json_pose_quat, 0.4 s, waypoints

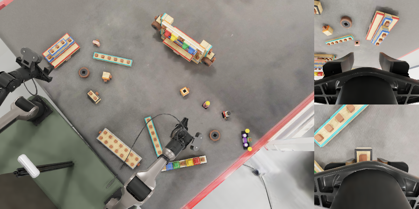R 416 -244 68, 2 14 -99, 89 45 8, 42. L 195 354 214, 59 16 -79, -26 97 0, 58. Camera 304 -226 1498, 10 10 -99, 74 -68 0
{"right": {"position": [0.416, -0.244, 0.068], "rotation": [0.026, -0.521, -0.851, -0.064], "gripper": 0.042}, "left": {"position": [0.195, 0.354, 0.214], "rotation": [0.321, -0.125, 0.938, 0.042], "gripper": 0.058}}

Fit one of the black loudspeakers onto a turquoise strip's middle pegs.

{"right": {"position": [0.406, -0.231, 0.079], "rotation": [0.010, -0.353, -0.935, -0.041], "gripper": 0.029}, "left": {"position": [0.194, 0.354, 0.214], "gripper": 0.059}}
